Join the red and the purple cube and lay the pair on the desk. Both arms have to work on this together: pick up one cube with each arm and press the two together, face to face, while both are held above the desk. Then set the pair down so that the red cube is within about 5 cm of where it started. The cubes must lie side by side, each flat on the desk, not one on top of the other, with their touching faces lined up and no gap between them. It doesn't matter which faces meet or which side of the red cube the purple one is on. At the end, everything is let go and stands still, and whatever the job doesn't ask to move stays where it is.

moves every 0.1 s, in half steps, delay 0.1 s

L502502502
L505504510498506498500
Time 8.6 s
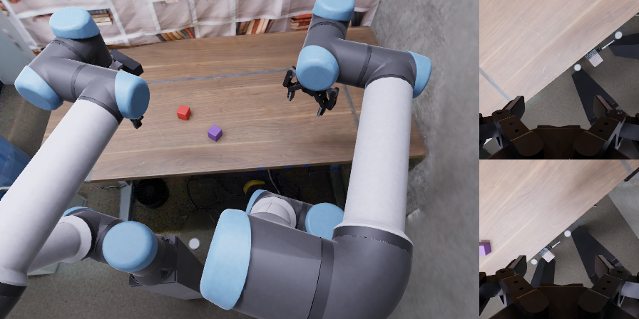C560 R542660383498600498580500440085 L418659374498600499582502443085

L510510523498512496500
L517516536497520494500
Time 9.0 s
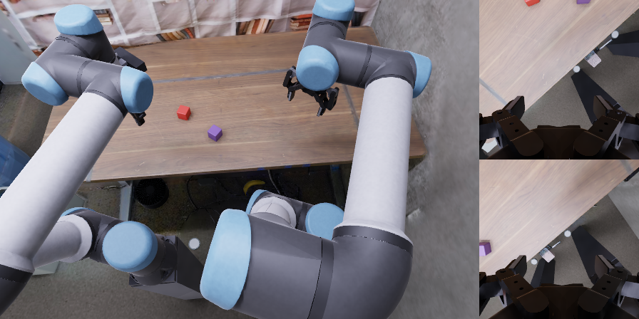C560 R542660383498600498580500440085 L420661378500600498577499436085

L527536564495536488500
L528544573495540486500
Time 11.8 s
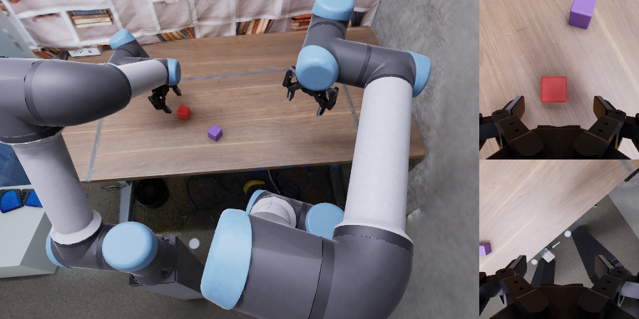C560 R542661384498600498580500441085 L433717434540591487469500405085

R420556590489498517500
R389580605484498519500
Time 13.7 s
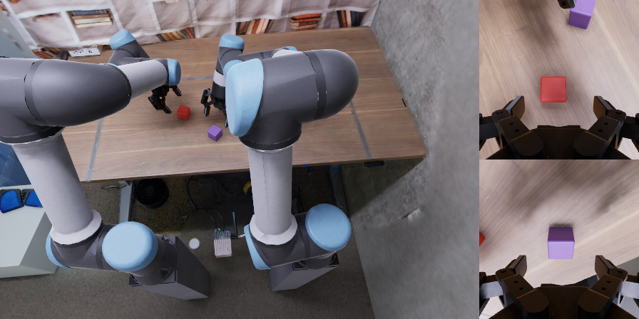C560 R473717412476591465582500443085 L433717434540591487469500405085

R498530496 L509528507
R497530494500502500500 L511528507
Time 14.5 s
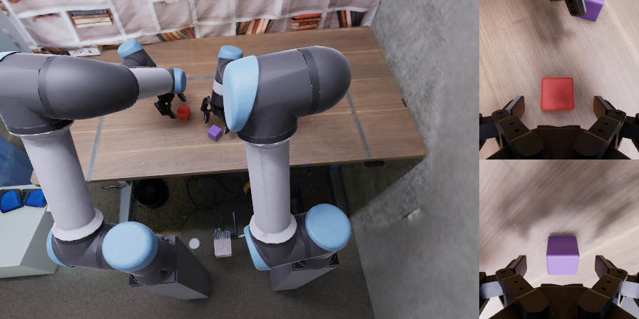C560 R471726411476591466582500442085 L436727435540591487469500405085

R495526488500500500485 L512522499500500500485
R497520490500500500493 L510514499500502500493
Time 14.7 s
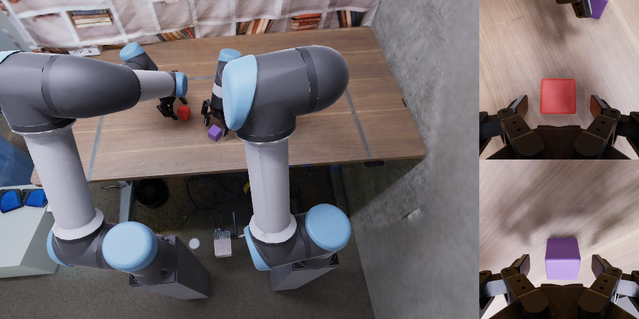C560 R471729410476591465582500442077 L437729435540591488470500405077

R499510494500500500488 L508506501500500500488
R499506494498500500495 L506502501500500500495
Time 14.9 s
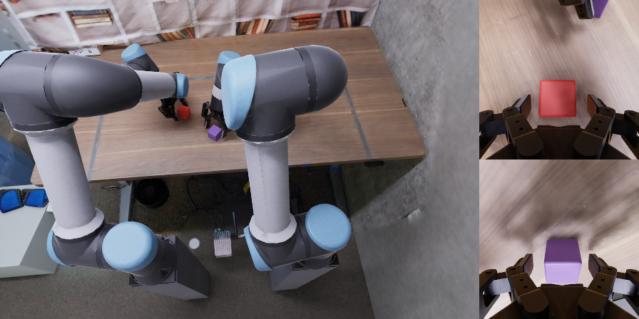C560 R471730409476591466582500442070 L437731434540591487470500405070

R500504496500500500488 L504502502500500500488
R500504496500500500493 L504502502500502500493
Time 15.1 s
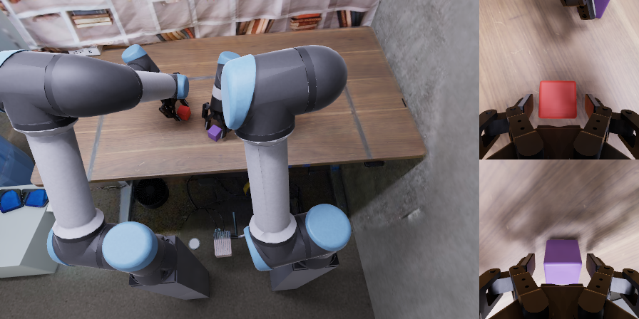C560 R471730409476591465582500442064 L437731434540591487470500405064

R500502498500500500487 L504498502502500500487
R500500498500500500493 L504496502502500500493
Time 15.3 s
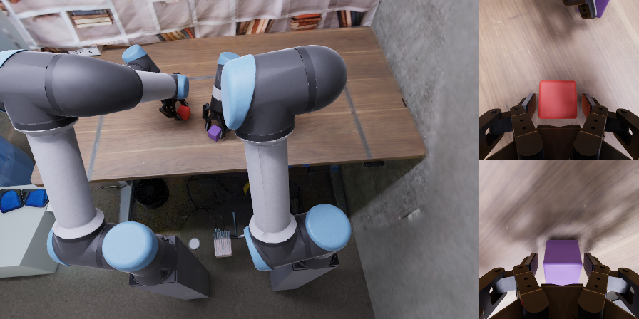C560 R470731409476591466582500442058 L437731434540591487470500405058

R500498498500500500488 L504494502502500500488
R500498498500500500494 L502494502500502500494
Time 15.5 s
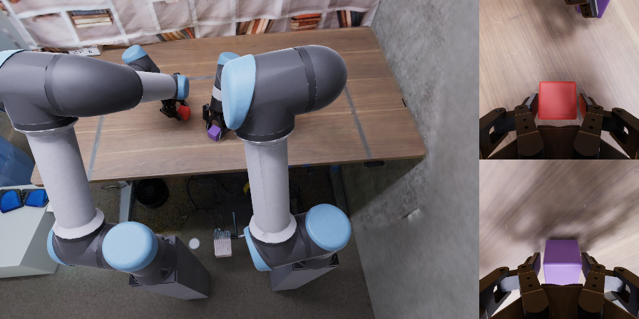C560 R470731409476591465582500442051 L437731434540591487470500405051

R500496500500500500489 L502494502500500500489
R500496500500500500494 L502494502500500500494
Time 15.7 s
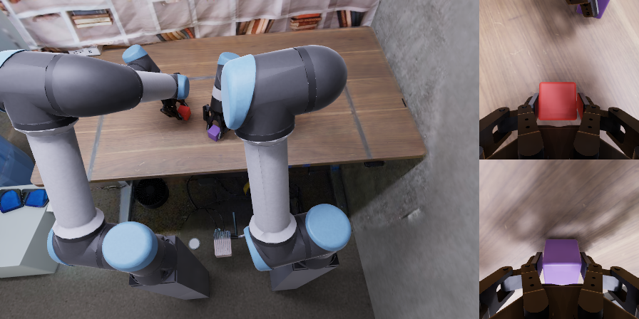C560 R471731409476591465582500442046 L438731434540591487470500405045

R500494500500500500460 L500494502502500500460
R500494500500500500460 L500492502502500500460
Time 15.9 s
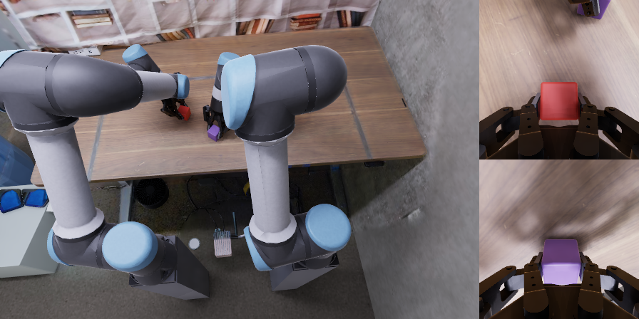C560 R471731409476591465582499442040 L438731434540591487470499405039

R500492502500500500461 L500492502502500500461
R500490502502500500461 L500492502500500500461
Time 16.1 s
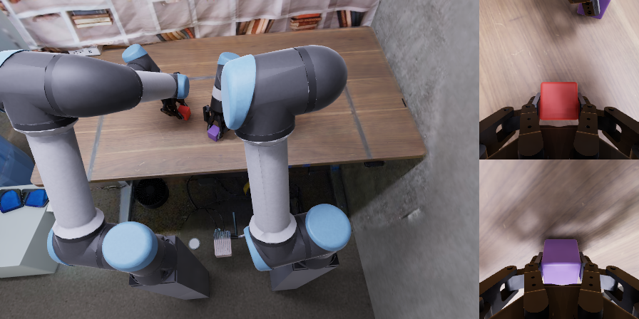C560 R471731408476590465582499442039 L438730434540591487470500405039

R500480504 L500482502500484500490
R500472502 L498472502500468500490
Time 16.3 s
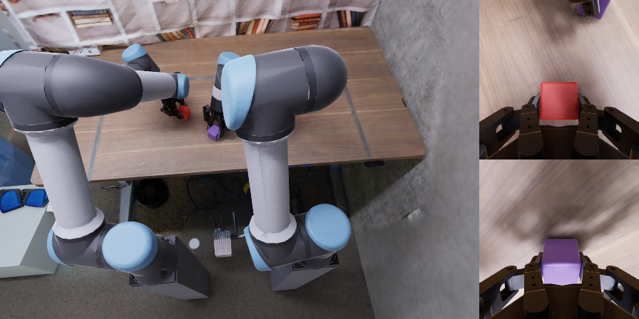C560 R471730408476591465582499442039 L438730434540591487471500404039

R500466502 L496466500502454500490
R500466502 L494468499502454500490
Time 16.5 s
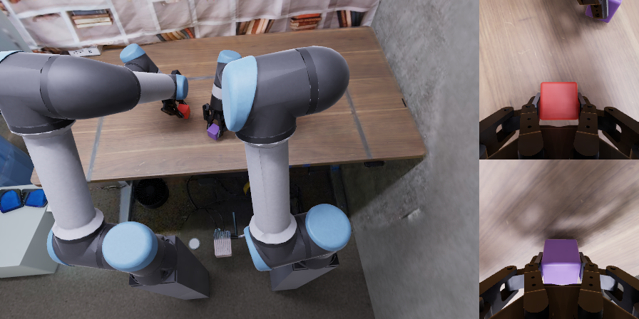C560 R471728408476591465582499442039 L438728434541591492482500402039

R500466504 L494468498502454500490
R500466504 L492468499500456500490
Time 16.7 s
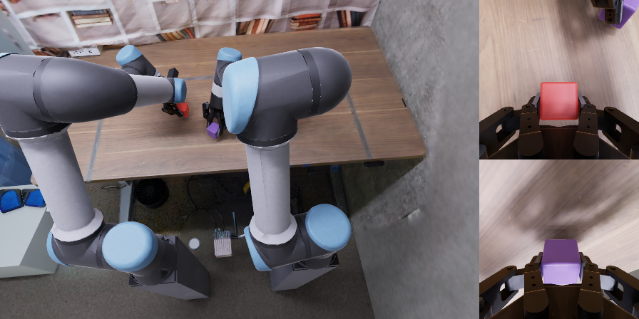C560 R471725408476591465582499442039 L437725434542591499497500400039

R500466504 L492466499500456500490
R500466504 L494466499500454500490
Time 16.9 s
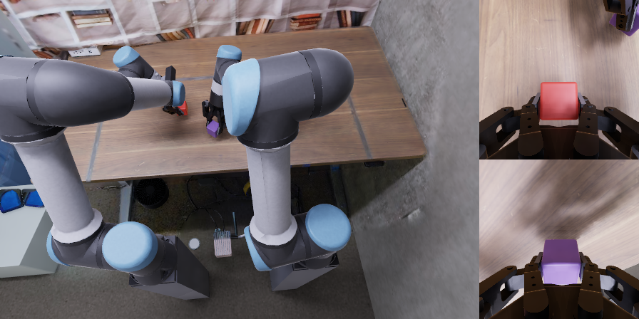C560 R471723408476591465582499442039 L437722434542591504511500401039

R500476504 L496478500500470500490
R500486504 L500490500500488500490
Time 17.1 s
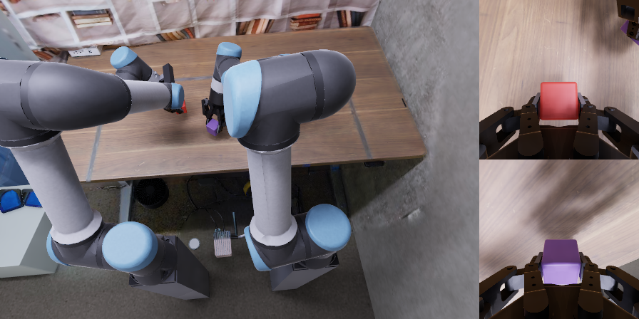C560 R471720408476591465582499442039 L436720434541591510524500403039

R500494504
R500494504
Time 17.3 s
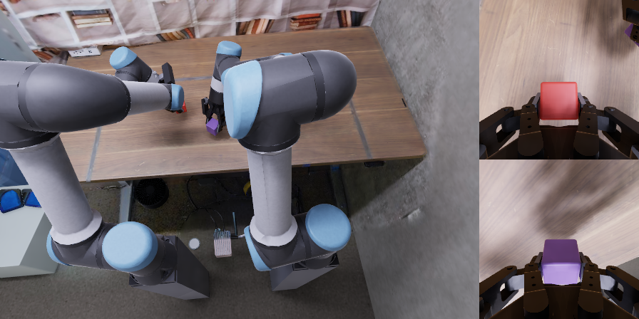C560 R471720408476591465582499442039 L436719434540591511526500404039

R500496502
hold
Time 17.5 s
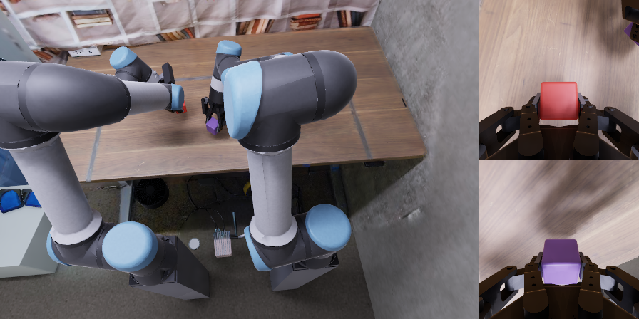C560 R471719409476591465582500442039 L436719434540591511526500404039

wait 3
R496500506500504500490
R486502519500512500490
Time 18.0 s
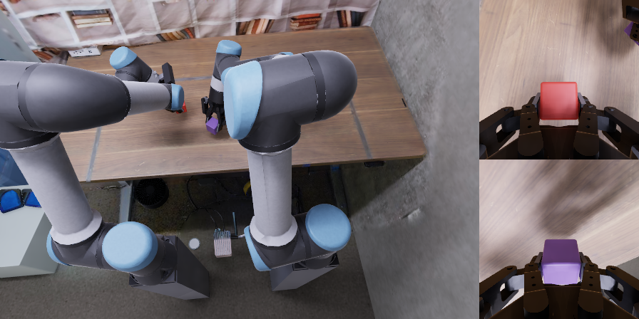C560 R471719409476591466582500442039 L436719434540591511526500404039

R475502538502524498490
R463504555502536496490
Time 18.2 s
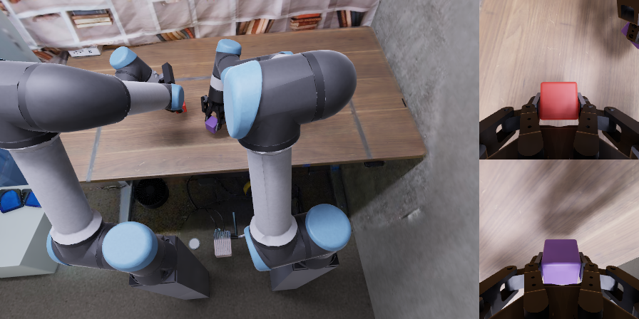C560 R469719411475591467579500439039 L436719434540591511526500404039

R452506566502546496490
R446508574502550498490
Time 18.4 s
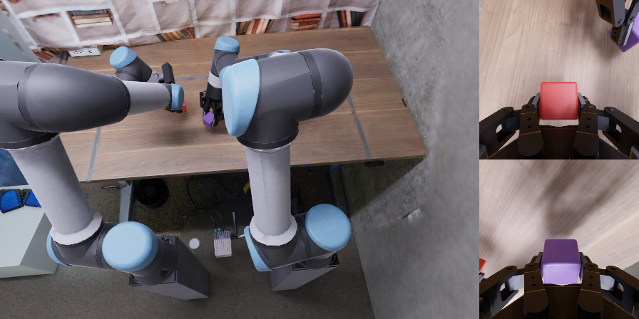C560 R466719416472592471571500429039 L436719434540591511526500404039

R442506575500552500490
R442504573500552502490
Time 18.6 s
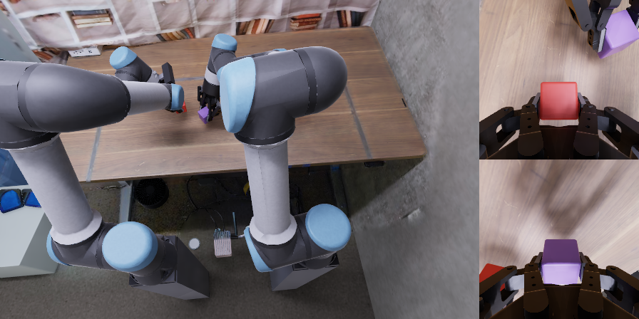C560 R461719423468592477558500419039 L436719434540591511526500404039

R446504568498548504490
R453504556498542506490
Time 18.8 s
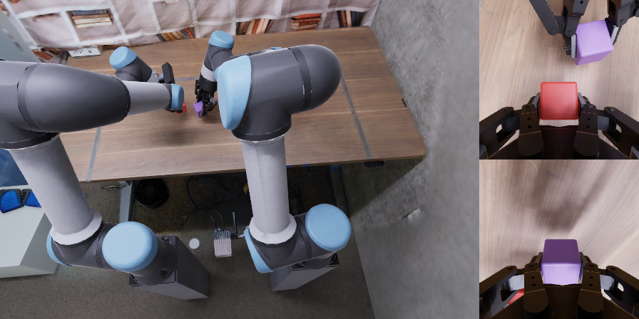C560 R456719430464592483544500410039 L436719434540591511526500404039

R462504543498532504490
R476504526498520504490
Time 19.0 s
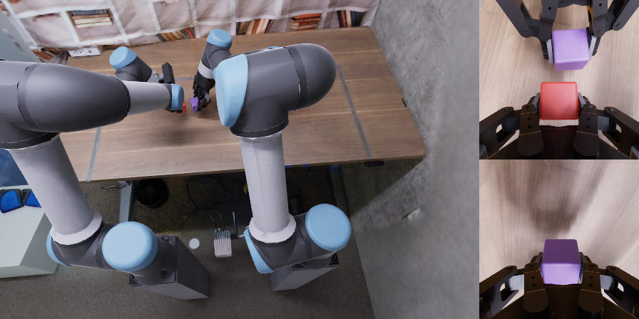C560 R452718434461591486535500406039 L436719434540591511526500404039

R487506511498508502490
R496506502
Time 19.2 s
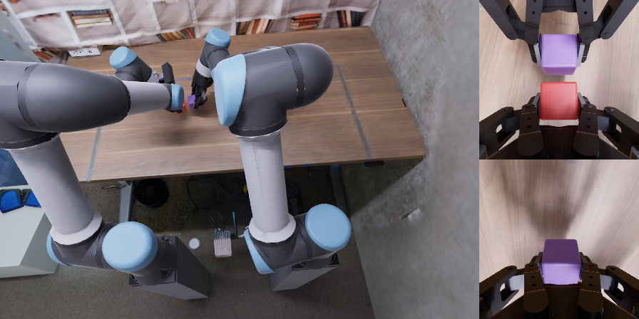C560 R450718437460591489527500404039 L436719434540591511526500404039

R498506500
R500506500
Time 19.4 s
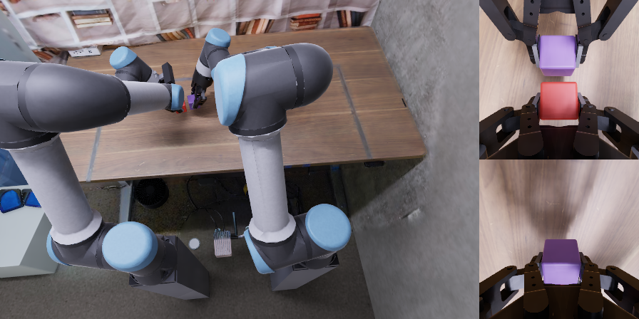C560 R449718438459590489526500404039 L436719434540591511526500404039

R500506500
R500504500
hold
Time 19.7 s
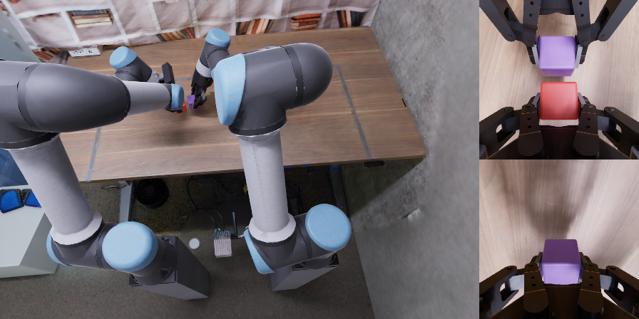C560 R449719438459590489526500404039 L436719434540591511526500404039

hold
hold
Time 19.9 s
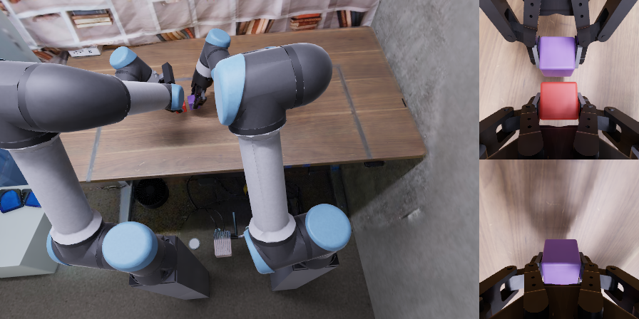C560 R449719438459590488526500404039 L436719434540591511526500404039

hold
R498500498 L500500500
L502500500
R496498496 L504498502
R496498496 L506498502
R494496496 L506500502
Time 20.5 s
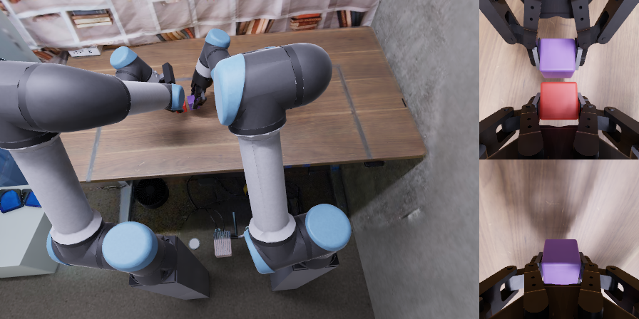C560 R449719437459590488526499404039 L437719434540591511526500404039

R496496498
R496496498 L504500500
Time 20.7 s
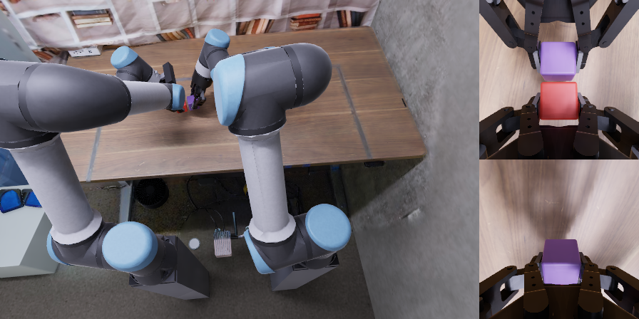C560 R449719437459590488526499404039 L437719434540591511526500404039

R494498498 L504500500
R492498497 L506500502
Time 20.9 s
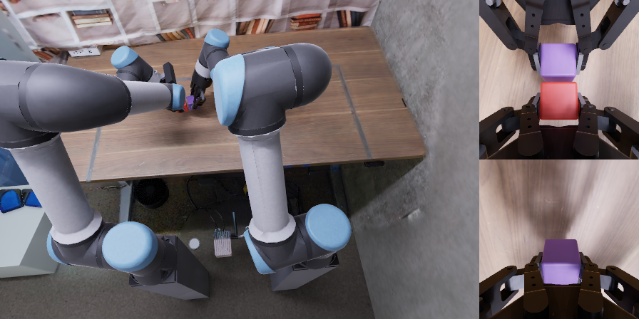C560 R448719437459590488526499404039 L437719435540591511526500404039

R494498498 L504502502
R496498500
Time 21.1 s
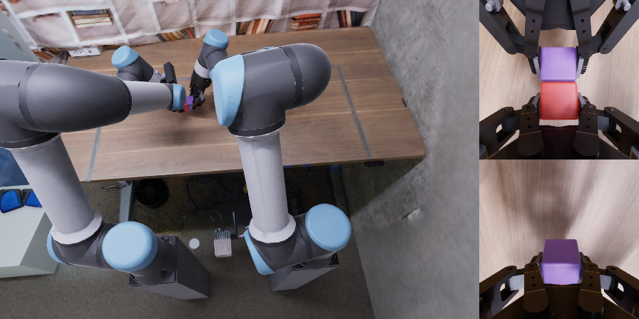C560 R448719437459590488526499404039 L438719435540591511526500404039

R496498498
R496498498
hold
R496498498
hold
hold
R498498498
hold
R496498498
R496498498
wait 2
R498508498 L502512500
R498518498 L502522500
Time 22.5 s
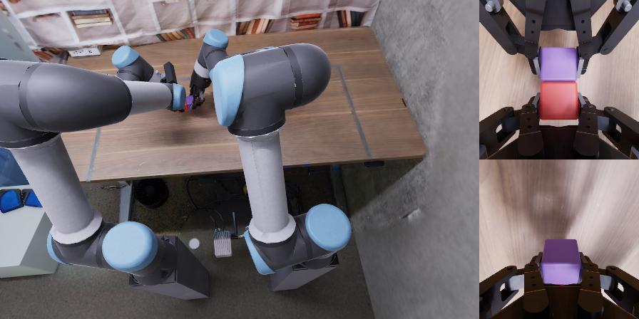C560 R448719437459591488526499403039 L438719435540591511526500404039

R498526498 L502530500
R496528498 L502530500
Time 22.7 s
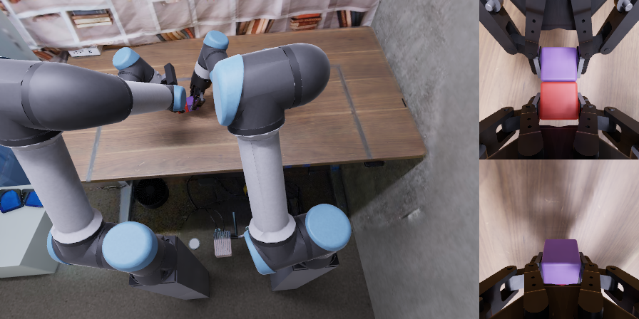C560 R448721437459591489526500403039 L438721435540591511526500404039

R496530498 L502532498
R496530496 L502532498
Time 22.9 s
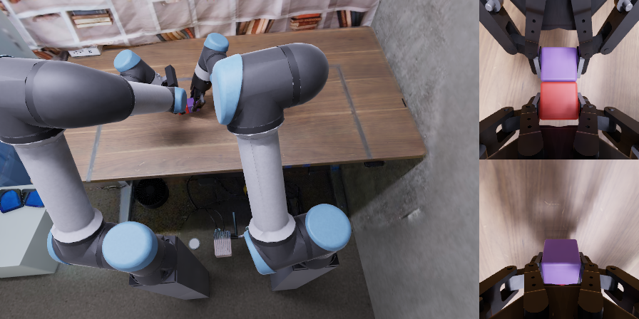C560 R448723437459591489526500403039 L438723435540591511526500404039

R498530496 L502532498
R498530496 L502532498
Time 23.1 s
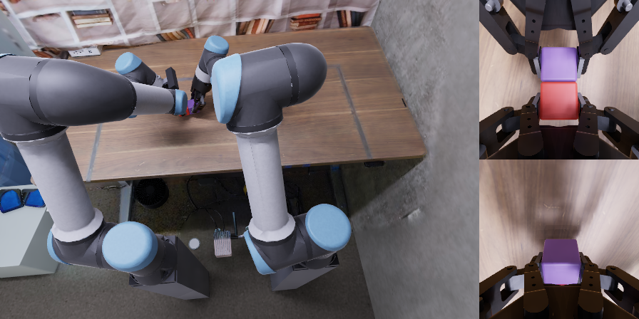C560 R448725437459591489526500403039 L438726435540591511527500404039

R496524496 L502526496
R496518496 L502518496
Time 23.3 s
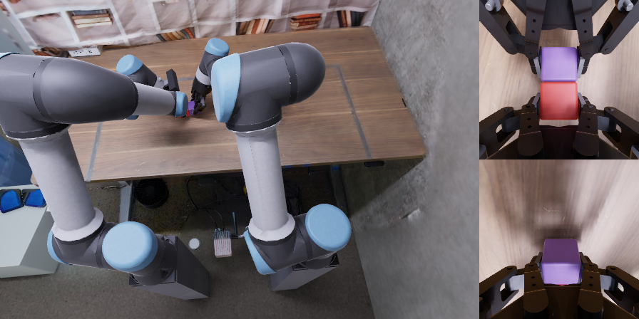C560 R448728437459591489526500403039 L438728435540591511527500404039

R498510496 L502512496
R498510496 L502510498
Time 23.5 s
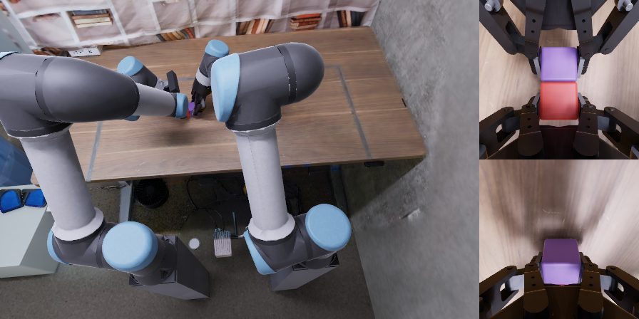C560 R448729437459591489526500403039 L438729435540591511527500404039

R496510496 L502506498500500500533
R494510496 L502504498500500500533
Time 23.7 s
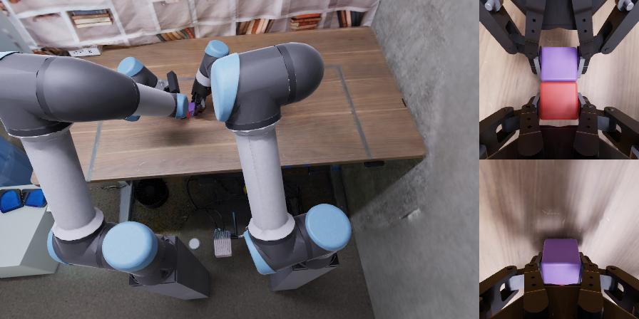C560 R448729437459591489526500403039 L438730435540591511527500404039

R494510496 L504500498500500500533
R496510496 L502498498500500498525
